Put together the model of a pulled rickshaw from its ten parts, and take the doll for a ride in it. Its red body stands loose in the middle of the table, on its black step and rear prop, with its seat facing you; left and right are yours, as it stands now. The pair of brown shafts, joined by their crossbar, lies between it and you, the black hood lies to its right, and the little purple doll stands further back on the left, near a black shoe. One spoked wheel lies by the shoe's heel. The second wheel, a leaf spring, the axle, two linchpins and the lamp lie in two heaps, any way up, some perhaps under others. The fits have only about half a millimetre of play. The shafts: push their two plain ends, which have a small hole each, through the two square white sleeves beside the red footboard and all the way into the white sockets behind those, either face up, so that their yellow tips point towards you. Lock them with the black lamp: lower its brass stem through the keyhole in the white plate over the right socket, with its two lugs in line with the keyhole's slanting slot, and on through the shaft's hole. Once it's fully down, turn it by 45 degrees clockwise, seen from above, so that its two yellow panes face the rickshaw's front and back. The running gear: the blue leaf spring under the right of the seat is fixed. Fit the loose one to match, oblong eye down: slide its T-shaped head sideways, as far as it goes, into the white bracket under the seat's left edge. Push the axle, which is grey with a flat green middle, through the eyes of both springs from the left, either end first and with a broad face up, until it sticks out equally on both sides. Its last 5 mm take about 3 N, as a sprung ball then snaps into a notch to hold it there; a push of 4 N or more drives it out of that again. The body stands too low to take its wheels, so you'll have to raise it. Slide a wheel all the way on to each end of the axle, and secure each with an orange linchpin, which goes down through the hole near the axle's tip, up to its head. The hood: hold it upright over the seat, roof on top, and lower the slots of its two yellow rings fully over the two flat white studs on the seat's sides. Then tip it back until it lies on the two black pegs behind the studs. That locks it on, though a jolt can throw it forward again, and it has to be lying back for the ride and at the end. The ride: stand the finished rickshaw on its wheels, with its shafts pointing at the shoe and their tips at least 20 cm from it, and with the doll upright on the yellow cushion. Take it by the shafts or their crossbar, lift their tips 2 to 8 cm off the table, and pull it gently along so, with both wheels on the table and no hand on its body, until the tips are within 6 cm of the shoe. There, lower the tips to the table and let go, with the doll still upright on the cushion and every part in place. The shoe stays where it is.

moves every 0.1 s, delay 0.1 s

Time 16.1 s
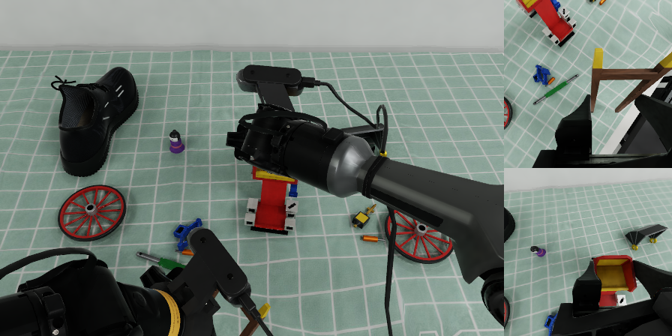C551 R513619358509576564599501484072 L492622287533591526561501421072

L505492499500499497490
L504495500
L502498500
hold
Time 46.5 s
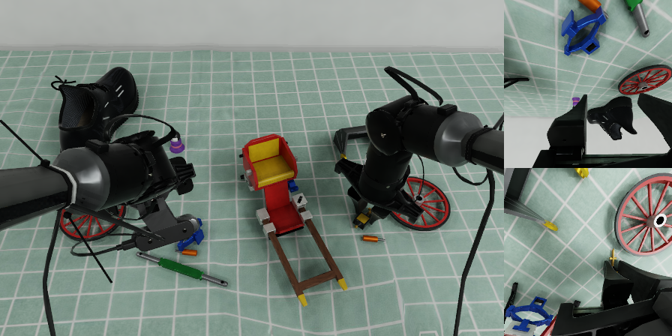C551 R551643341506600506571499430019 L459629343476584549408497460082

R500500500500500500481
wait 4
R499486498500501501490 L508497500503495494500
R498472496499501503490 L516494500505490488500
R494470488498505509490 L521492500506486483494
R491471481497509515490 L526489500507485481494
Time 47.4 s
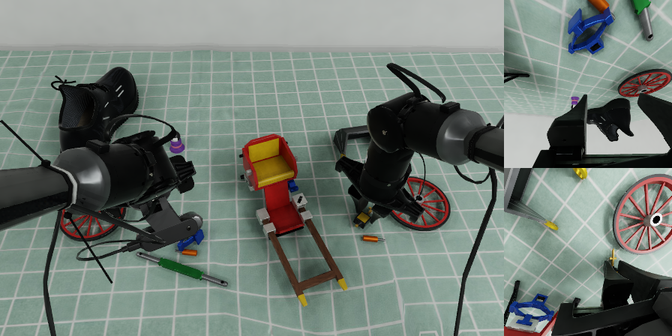C551 R551641340505600505570500429019 L460629342477584548411502454081

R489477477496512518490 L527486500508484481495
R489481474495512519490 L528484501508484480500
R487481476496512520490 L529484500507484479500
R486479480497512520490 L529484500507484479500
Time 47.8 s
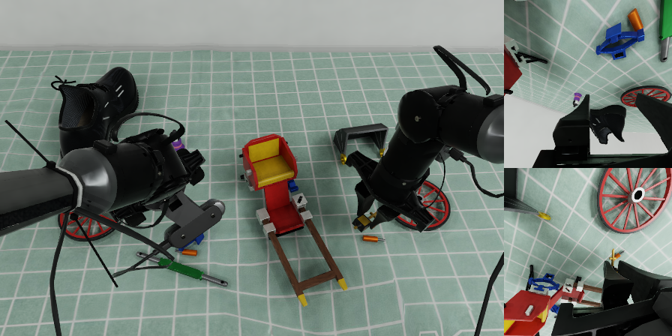C551 R548634332487599500559508420019 L467628342483585549424520439075

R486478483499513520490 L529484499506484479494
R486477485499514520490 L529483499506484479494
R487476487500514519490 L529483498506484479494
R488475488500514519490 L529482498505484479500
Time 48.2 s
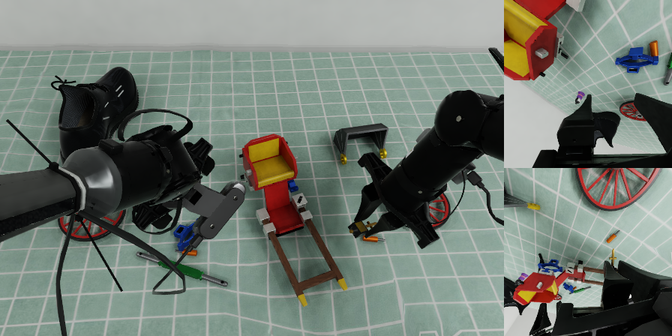C551 R544629326469595500545514412019 L473626341489586551439535428069

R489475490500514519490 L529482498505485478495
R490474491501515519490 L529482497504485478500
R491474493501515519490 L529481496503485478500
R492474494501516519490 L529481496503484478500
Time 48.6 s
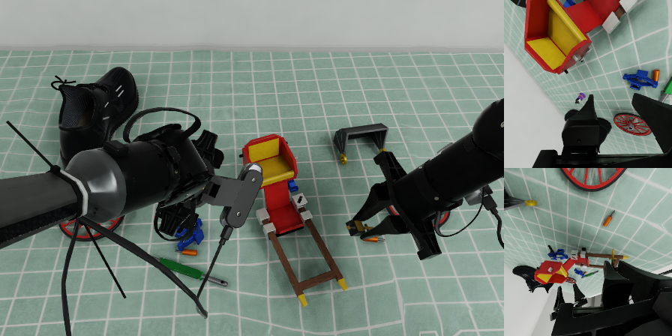C551 R541622322449586506523520405019 L482622339497585552464548420063

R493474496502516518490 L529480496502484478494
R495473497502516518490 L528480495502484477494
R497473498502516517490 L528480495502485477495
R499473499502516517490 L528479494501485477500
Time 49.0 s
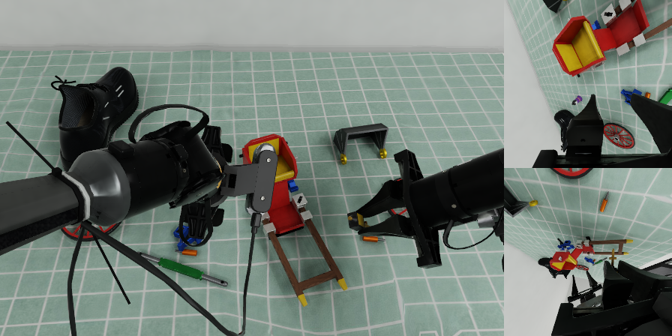C551 R539615320436575517501522403019 L489619337505585553490553416057

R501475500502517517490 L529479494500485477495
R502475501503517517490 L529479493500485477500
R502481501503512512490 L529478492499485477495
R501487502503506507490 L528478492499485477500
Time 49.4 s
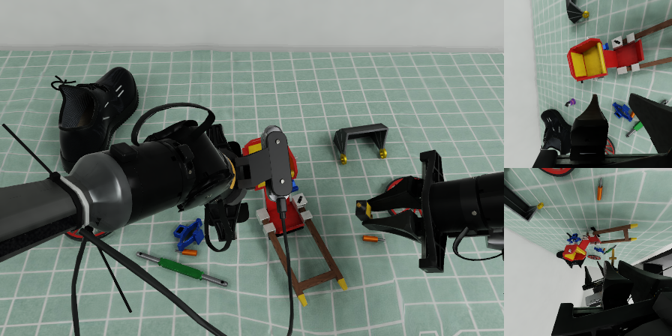C551 R539609319429563530478521405019 L496616335513584553516551415051

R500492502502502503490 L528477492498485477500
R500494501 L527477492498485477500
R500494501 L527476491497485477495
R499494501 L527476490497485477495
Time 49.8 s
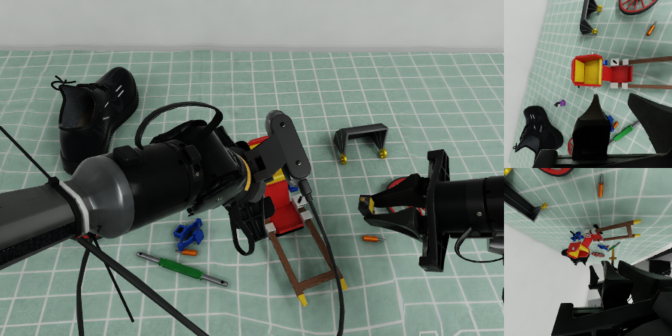C551 R540608319428561533474521406019 L502613332519583552538543418049

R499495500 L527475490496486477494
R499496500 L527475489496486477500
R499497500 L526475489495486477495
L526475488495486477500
